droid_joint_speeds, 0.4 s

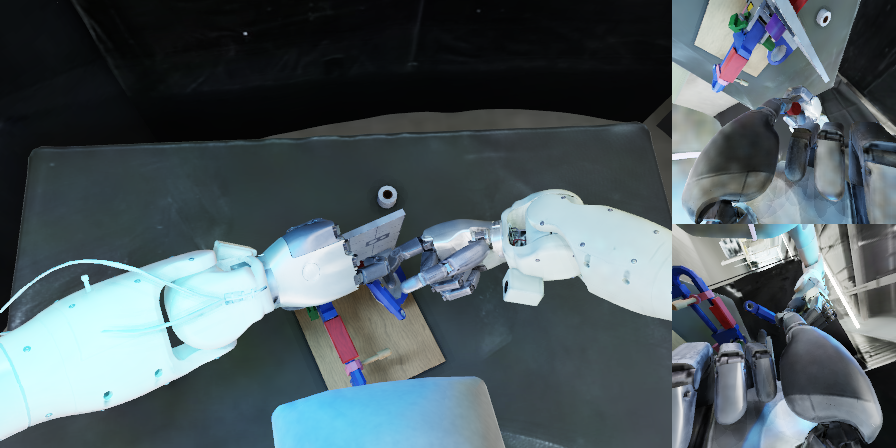R joints 107 -46 -42 92 2 39 3, 358 -46 255, -59 79 13, -36 -41 84, 27, tips -42 -77 198, -38 -110 197, -20 -77 98, -1 -80 91, 17 -86 81. L joints 138 -47 -52 123 -113 -21 -2, 376 9 290, 34 -39 -86, 34 -80 50, 17, tips -43 85 193, -43 111 194, -20 75 101, 1 78 94, 18 84 83. Camera 176 51 1037, 33 -2 -94, -6 -100 0

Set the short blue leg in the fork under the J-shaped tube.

[0.00, -0.05, -0.01, 0.21, 0.10, -0.21, 0.00, 0.68, 0.000, 0.000, 0.000, 0.000, 0.000, 0.000, 0.000, 0.000, 0.000, 0.000, 0.000, 0.000, 0.000, 0.000, 0.000, 0.00, 0.00, 0.00, 0.00, 0.00, 0.00, 0.00, 1.00, 0.000, 0.000, 0.000, 0.000, 0.000, 0.000, 0.000, 0.000, 0.000, 0.000, 0.000, 0.000, 0.000, 0.000, 0.000]
